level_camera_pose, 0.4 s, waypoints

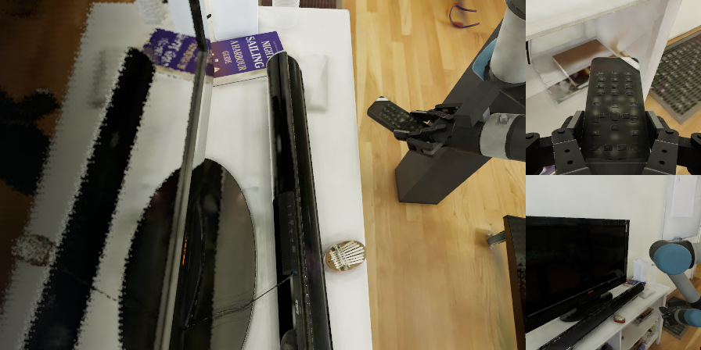R 305 582 421, -56 61 57, 68 -6 73, 52. Camera 542, -1 89 46, 100 1 0
R576646355444561557568494573052

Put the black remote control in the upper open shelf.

R576650354443561556566494575035
